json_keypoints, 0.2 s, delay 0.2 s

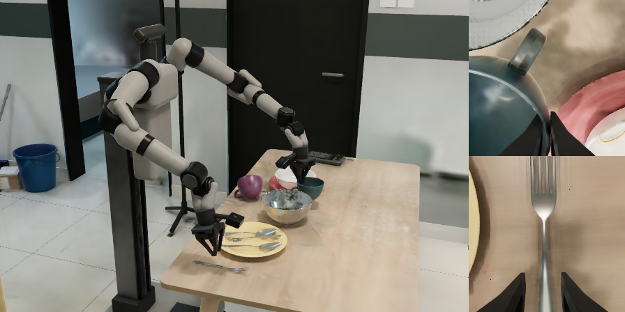R 404 -409 56, 25 -1 -97, -4 -100 0, 26. L 534 112 90, 8 -4 -100, -86 51 -9, 6. Camera 921 -1650 840, -32 88 -34, 94 35 0
{"right": {"points": [374.2, -407.5, 172.1, 405.3, -386.0, 55.9, 403.7, -431.7, 56.0]}, "left": {"points": [525.0, 116.9, 209.9, 523.4, 118.1, 89.2, 545.4, 105.1, 91.5]}}

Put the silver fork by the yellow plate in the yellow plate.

{"right": {"points": [374.0, -408.4, 172.5, 405.2, -385.8, 56.5, 403.7, -432.0, 56.3]}, "left": {"points": [525.6, 118.7, 243.2, 526.0, 119.1, 122.8, 543.3, 109.1, 124.5]}}
